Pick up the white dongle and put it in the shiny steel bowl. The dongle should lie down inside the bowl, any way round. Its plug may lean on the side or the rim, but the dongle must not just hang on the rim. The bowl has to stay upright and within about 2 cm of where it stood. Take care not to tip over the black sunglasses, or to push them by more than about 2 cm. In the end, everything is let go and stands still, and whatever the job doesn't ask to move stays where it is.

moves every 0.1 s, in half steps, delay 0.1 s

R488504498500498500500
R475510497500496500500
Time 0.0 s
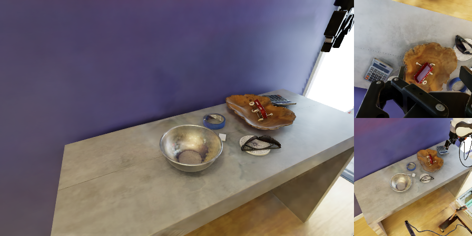C532 R617528393499600501420500439088e686420303

R438524492500488500500
R404538488500482500500
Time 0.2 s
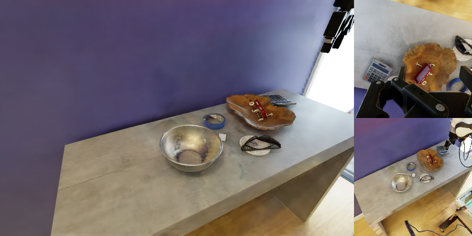C532 R616529393500600501421500438088e686420304

R365554485500474500500
R339568485498472500500
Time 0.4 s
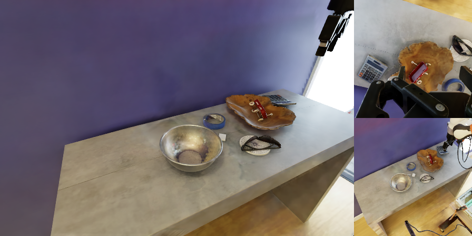C532 R610531392500600502425501434088e683420307

R327578486496470501500
R321584487496470501500
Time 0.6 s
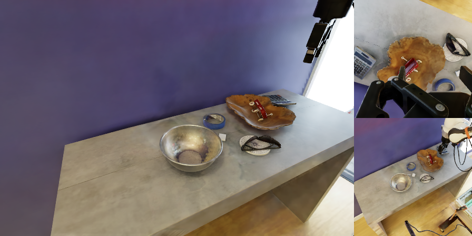C532 R600535389500600502431501428088e678419313

R323590491496470499500
R326594495498470498500
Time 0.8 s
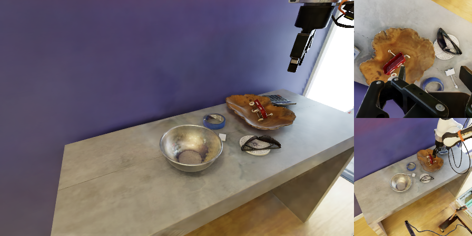C532 R587541387499600501437500422088e670420320

R328600496500470498500
R330606496500470498500
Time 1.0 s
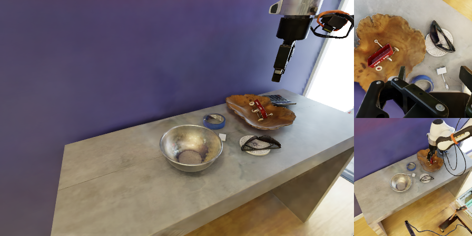C532 R576548385499600500444500417088e662422328

R336612497500470498500
R342618496500470500500
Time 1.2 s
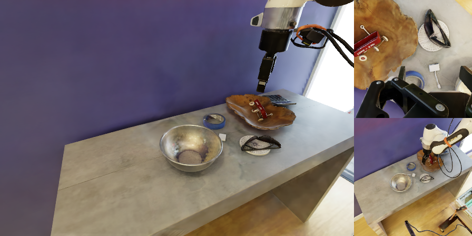C532 R564555384500600500451500413088e653427336

R363612502500474500500
R381606503500478500500
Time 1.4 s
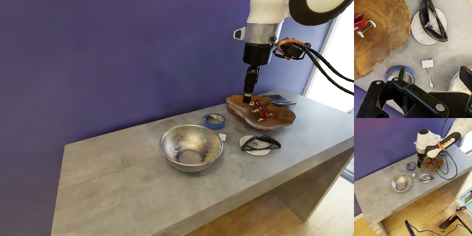C532 R554564383500600500459500409088e644432342

R412580507502484500500
R435556511502488500500
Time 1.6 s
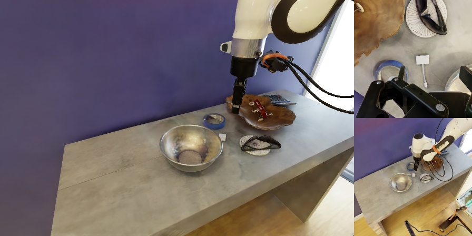C532 R547572382501600499464499407088e637439347

R459528513502492502500
R474510514
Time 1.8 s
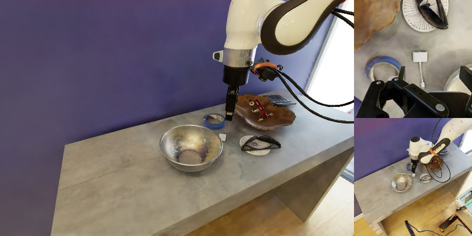C532 R543577381501600498466499406088e633443349

R486498514
R489494511
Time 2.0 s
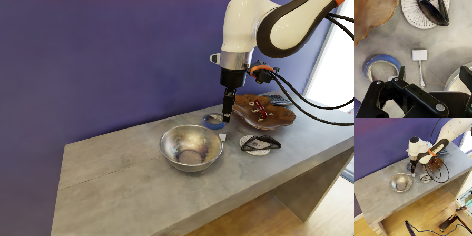C532 R541578382501600498466498406088e632444350

R493494509
R493496509
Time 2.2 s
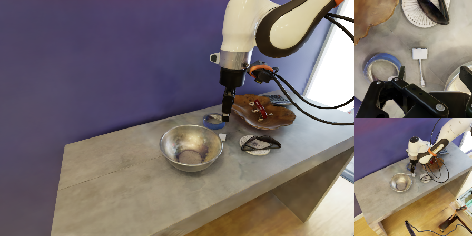C532 R541578382500600498466498406088e632444350

R495498507
R497498504
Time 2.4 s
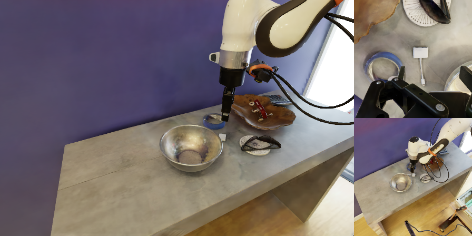C532 R541577383500600499467499406088e632444350

hold
hold
